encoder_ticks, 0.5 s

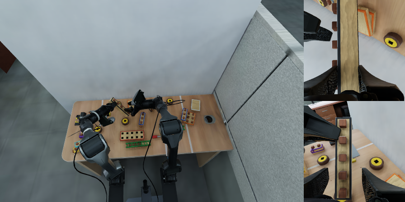R joints 8 107 -67 78 57 -103, 377 91 151, 21 87 -45, 93 -32 -19, 52. L joints 30 92 -48 -84 58 -107, 384 181 168, 76 -52 -40, 12 71 -69, 31. Camera -173 -37 1026, 56 -3 -83, -4 -100 0
2139,3267,1290,2935,2693,871,52,2389,3099,1498,1087,2713,834,31

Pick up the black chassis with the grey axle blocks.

2138,3267,1289,2948,2703,861,53,2392,3098,1500,1083,2710,822,0
